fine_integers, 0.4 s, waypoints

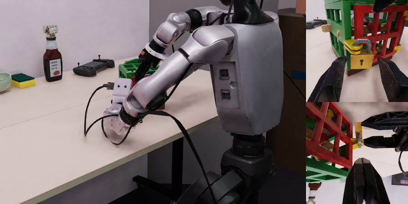R 297 103 124, 45 26 -86, -49 87 1, 0. L 306 122 57, 50 -86 0, -86 -50 -1, 42. Camera -585 954 466, 66 -68 -32, -72 -69 0
29685,10279,12413,-6545,25273,1912,0,30579,12165,5688,15855,-9168,15900,4196

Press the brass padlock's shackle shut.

29501,9608,13511,-6577,25257,1947,0,30185,12888,5807,15798,-9179,15928,4256
